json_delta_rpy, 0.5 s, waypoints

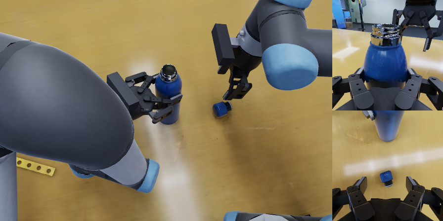R 412 -195 164, 4 20 -98, 98 -18 0, 70. L 441 -54 158, 33 -91 -24, -94 -34 0, 65. Camera 75 53 772, 44 -12 -89, -26 -97 0

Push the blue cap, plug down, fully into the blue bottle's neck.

{"right": {"position": {"x": -4.4, "y": -9.6, "z": -96.7}, "rotation": {"roll": -11.4, "pitch": 2.1, "yaw": 17.8}}, "left": {"position": {"x": 0.2, "y": -0.2, "z": 0.1}, "rotation": {"roll": 0.0, "pitch": 0.1, "yaw": 0.0}, "grip": 0.30}}
